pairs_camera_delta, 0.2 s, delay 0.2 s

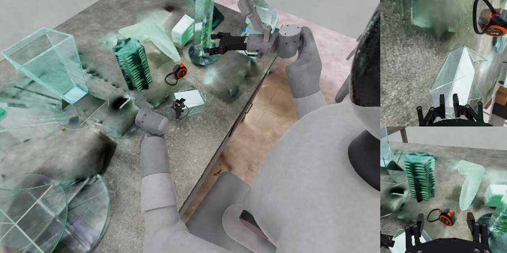R 77 -306 702, -88 -18 43, 38 -82 43, 71. L -36 -78 819, 30 -25 92, 29 -90 -34, 13. Camera 711, 0 -49 -87

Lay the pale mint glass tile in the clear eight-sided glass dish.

L: position x=+0 y=+2 z=+2 rotation rx=-3.3 ry=-1.5 rz=+1.0 grip=-2
